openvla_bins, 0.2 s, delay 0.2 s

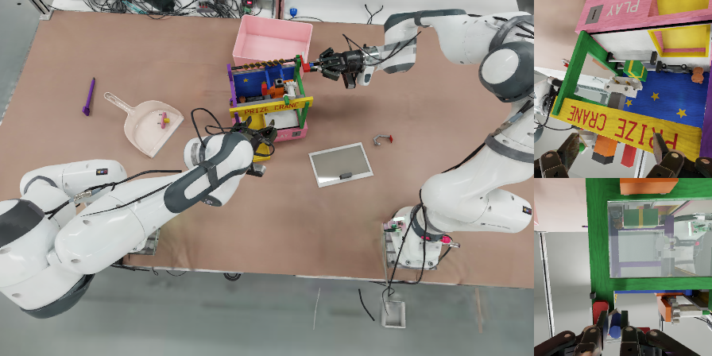R 165 -399 1021, -99 14 -6, 15 94 -32, 14. L -19 -190 938, 37 -71 60, -92 -19 34, 75. Camera 1090, 1 -32 -95

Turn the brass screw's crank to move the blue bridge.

127 122 130 128 128 128 0 128 128 128 128 128 128 229
